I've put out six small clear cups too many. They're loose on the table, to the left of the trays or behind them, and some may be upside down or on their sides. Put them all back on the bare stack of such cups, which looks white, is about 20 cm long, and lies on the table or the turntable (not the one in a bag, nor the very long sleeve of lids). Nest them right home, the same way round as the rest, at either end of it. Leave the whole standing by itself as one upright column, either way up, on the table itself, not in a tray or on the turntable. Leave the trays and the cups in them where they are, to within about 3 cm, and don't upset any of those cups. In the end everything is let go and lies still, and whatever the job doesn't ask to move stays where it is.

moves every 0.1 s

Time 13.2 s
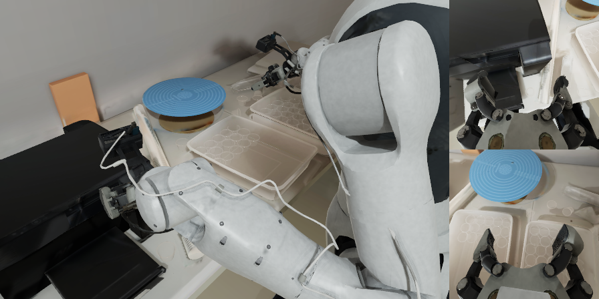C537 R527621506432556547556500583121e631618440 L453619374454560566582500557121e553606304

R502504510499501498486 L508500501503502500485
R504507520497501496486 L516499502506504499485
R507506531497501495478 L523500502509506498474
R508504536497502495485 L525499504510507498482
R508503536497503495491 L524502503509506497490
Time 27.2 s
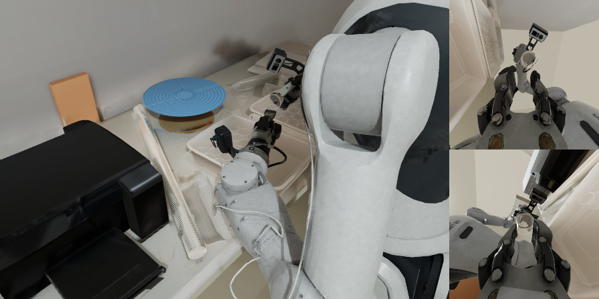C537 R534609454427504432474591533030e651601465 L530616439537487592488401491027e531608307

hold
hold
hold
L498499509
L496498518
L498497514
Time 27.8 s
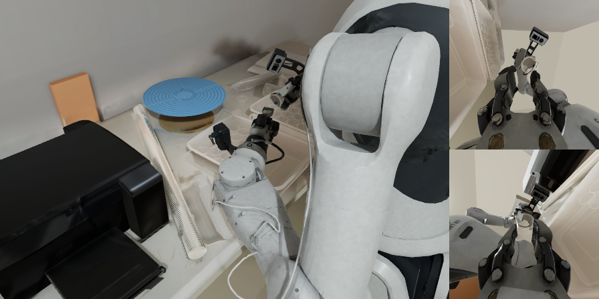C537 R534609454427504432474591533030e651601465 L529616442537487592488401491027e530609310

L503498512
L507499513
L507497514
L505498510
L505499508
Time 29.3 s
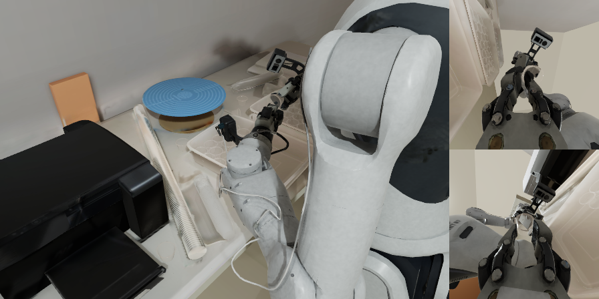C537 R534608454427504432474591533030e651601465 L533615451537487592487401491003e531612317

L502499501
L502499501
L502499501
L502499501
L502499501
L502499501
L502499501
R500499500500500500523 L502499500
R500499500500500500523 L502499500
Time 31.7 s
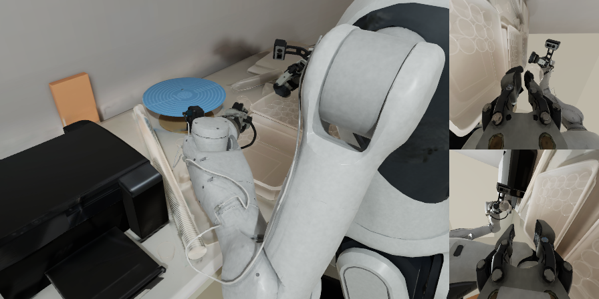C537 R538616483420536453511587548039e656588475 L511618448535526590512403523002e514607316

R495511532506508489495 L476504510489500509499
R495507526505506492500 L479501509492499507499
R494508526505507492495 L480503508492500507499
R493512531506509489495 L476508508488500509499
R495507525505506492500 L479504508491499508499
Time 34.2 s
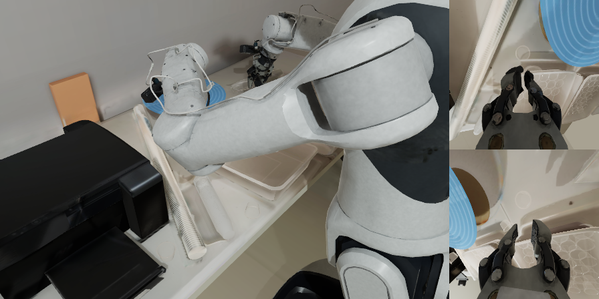C537 R525645545470593521590521538027e613585491 L467641466489593535554476580002e486581366

R498504507501502497500 L496505501497499502499e506501509
R499504507502502497500 L495506501497500502499e507502509
R498504506502502498500 L498505502497500501499
R498504505501502498500 L497504501
R499504506501502498500 L497503501498499502499
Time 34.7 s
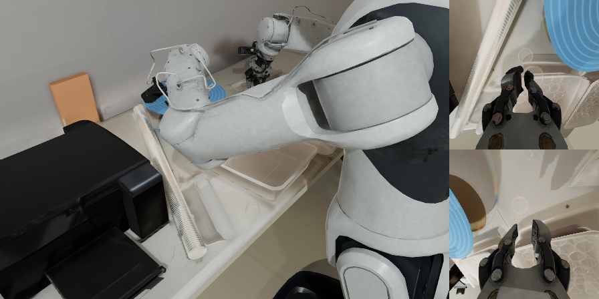C537 R525647547475594524592516535027e609585491 L465644467486594531555481582002e488581370

R499503505501502498500 L497504500498499502499
R499503505 L498503501498500501499
R498502504501501498500 L496503500498500501499
R499501503 L498501500
Re497504497
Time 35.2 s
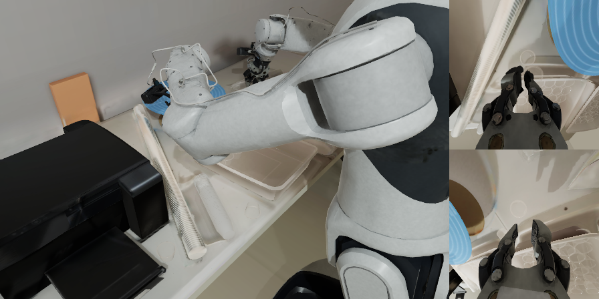C537 R524648549478594525593513534027e606584491 L465645467484595528555485582002e489580372

Re499504497
hold
hold
hold
R495507507 L494507505
R491513513 L489515511
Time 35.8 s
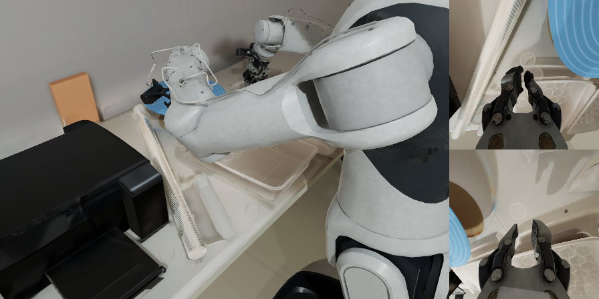C537 R523650551478594525593513534027e603585490 L463647469484595528556485582002e490580373

R491519512 L491521509
R494523509 L494524505
R498522504 L497522502
R500516502 L500518500
R499510501 L500513500
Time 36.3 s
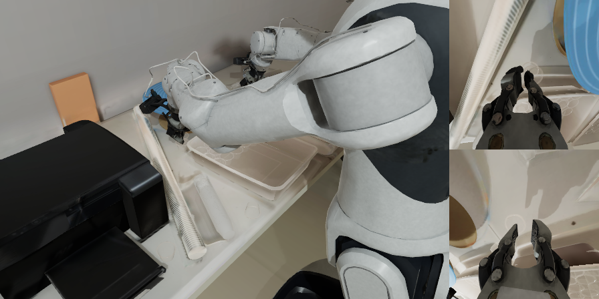C537 R522660554478594525593513534027e595585487 L461657471484595528555485582002e496580380

R499507501 L501510499
R499503501500500501473 L501505500500500500516
R499501500500500501473 L501503500500500500516
R499500500501500500486 L500501500501500500512
hold
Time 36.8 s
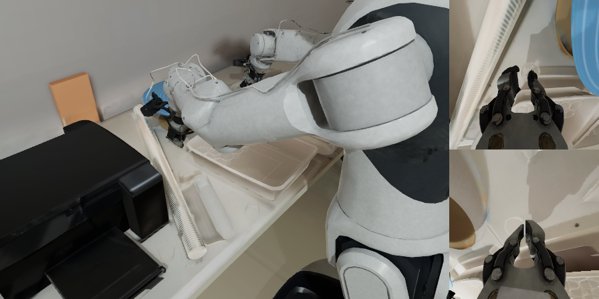C537 R521662554477594525593513534002e594585487 L461658471484595528556485582017e496580380

L499497499
L499493499
R501497501 L499483499
R501494501 L498478500
R501494501 L497479501
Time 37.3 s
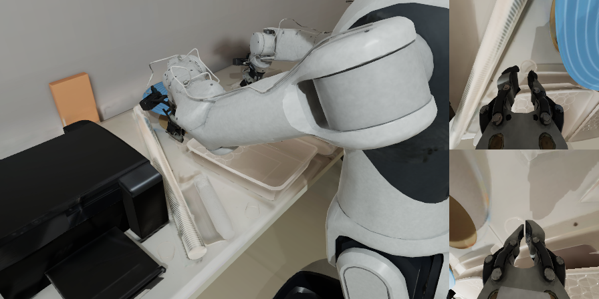C537 R521660554478594526593513534002e595585487 L462652471484595528555485582017e494579378

R501491501 L498489500
R501489500 L497497499
R501489501 L498500498
R501491501 L498500499
R501493501 L498500499e504503501
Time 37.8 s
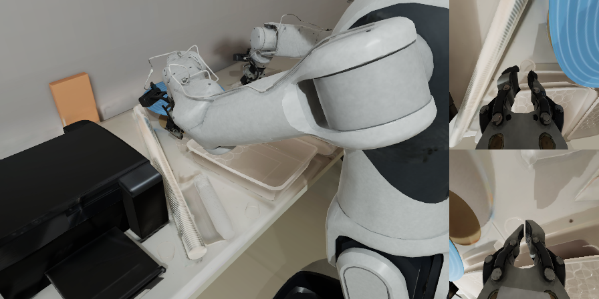C537 R521656554478594526593513534002e597584488 L461650471483594528555485582017e493579377

R500493501 Le504504501
R500493501 L503501500
R500493501
R500493502
R500495502
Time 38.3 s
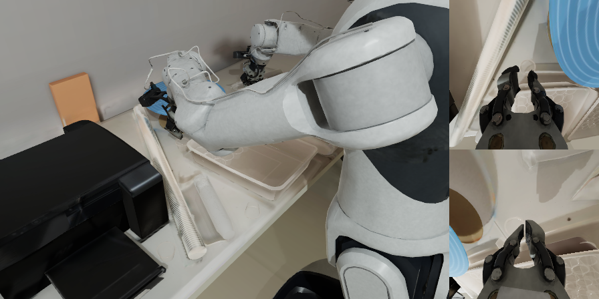C537 R521653554478594526593513534002e597584489 L461650471484594529555485582017e494580377

R500497501
hold
hold
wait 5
R497490498 L504490498503499501500
R494479495 L508480495506499501500
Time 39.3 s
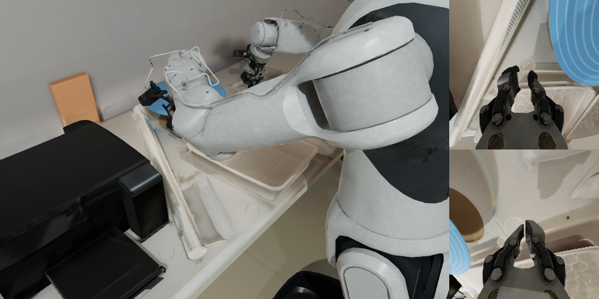C537 R521651553478594525593512533002e598583489 L462647470483594531554483582017e493582373

R485464489500498500499 L514466489511499502500
R480455483501496499499 L519456483515497503500
R474454477501496500499 L523455478517497503505
R472458474501497500499 L525457475516496503505e518538455
R474468474501497500499 L521467473513495502505e536544466
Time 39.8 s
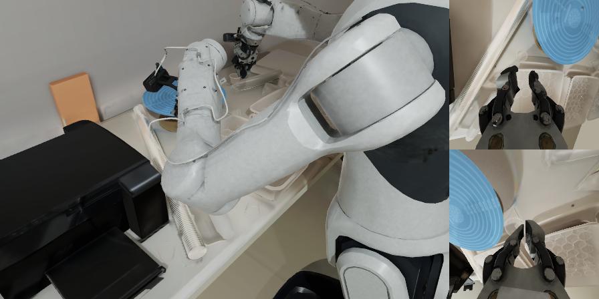C537 R511631543479595525592511537002e596578492 L470626459473582551551467580021e492594351

R474476475501496500499 L523478474512495498500
R477481476501497499499 L520482474511495498500
R485488485 L513489485506497499500
R484490484 L512494483505496498500
R482491478500498500499 L512493474507494499500e537520479
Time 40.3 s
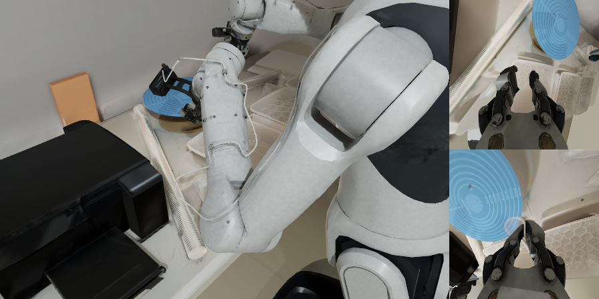C537 R504625534480595525592509539002e591575491 L475619449469575559544456578023e506606341

R475489470500496500499 L516494468508493498500
R484493483 L512497481505496498500
R485496483e490491499 L508501479503495498500
R482497478500499499499e487490497 L506503471504492498500e546511482
R477496472501497499499 L510506465505490497500e558510479
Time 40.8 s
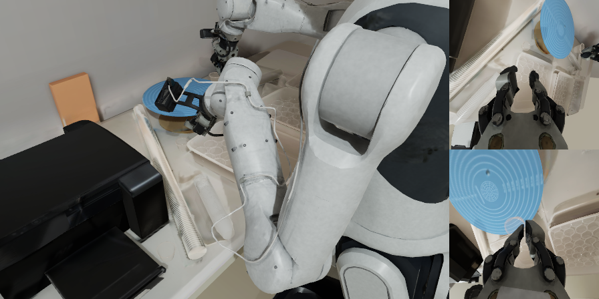C537 R493622521480595524590508543002e584572489 L480618434463569562533447578023e526613330

R484497481 L508505479503494497500
R486500482500498500499 L506507479501494497500
R482501477 L504509472500491498500e544500490
R476502469500497500499 L505513466500489497500e556498490
R485502479 L506509480501494496500
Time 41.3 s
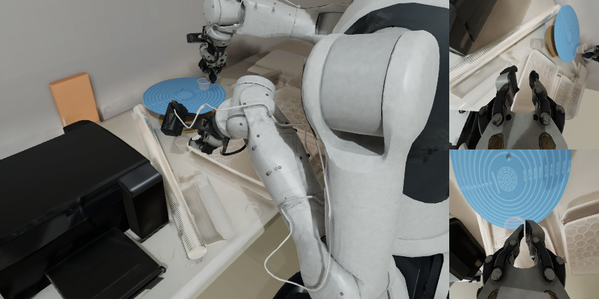C537 R484622510479595524589508546002e576573483 L483623420457570557520445581023e547613323

R487504481 L502510479498494497500
R483506477500499500499 L501513472497491497500e538493499
R478509465498497500499 L501516467497490497500e549490500
R487505479 L504511480499494496500
R488507481499499500499 L500511479497494498500
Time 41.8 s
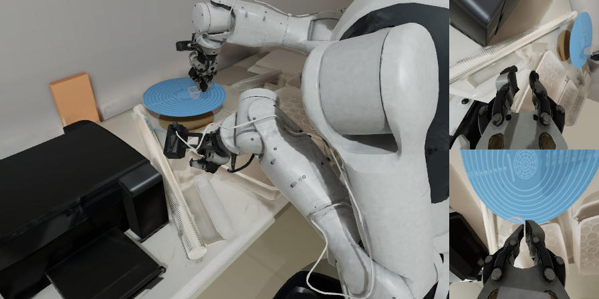C537 R477625500479595524588507548002e569576476 L483628408453574548507448585023e561610321

R485510477500499501499 L498514473496492498500e531490506
R481512467499497501499 L498518468495490497500e538487511
R488508478 L500512481497493497500
R490509481 L497511481496495498500
R487513477500500502499 L495514473495493498500e514494506
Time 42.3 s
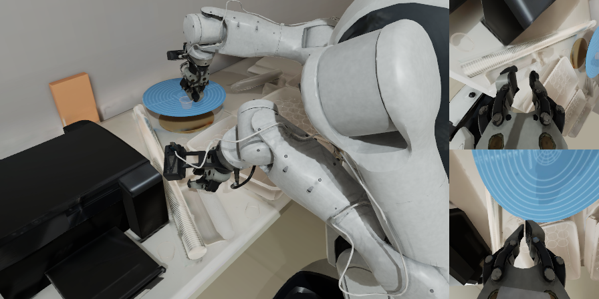C537 R470630489477594525586508550002e564579468 L481635395450579536495455589023e571607323

R484517467 L494518467493492497500e516493507
R491512477 L498512481496495497500
R495513479498500501499 L495511481496495498500
R495518477498501502499 L492514474493494498500
R494523467497500502499 L491516468492493498500
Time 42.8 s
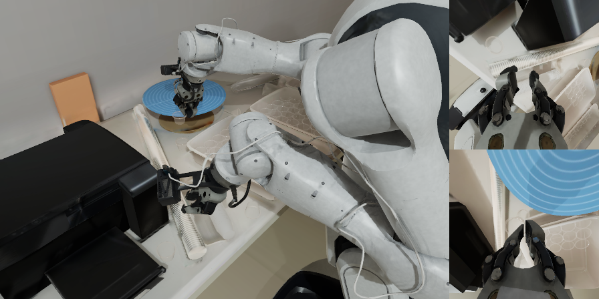C537 R466637478475594524586511550002e562585458 L478642381450584522483466592023e574605324

R497514479 L494509482496496499500e503500507
R506510490 L492508481495496498500e500502510
R512507498499501501499 L490509478494495497500
R513508497 L487508478494495499500
R511507498 L489506482495496499500
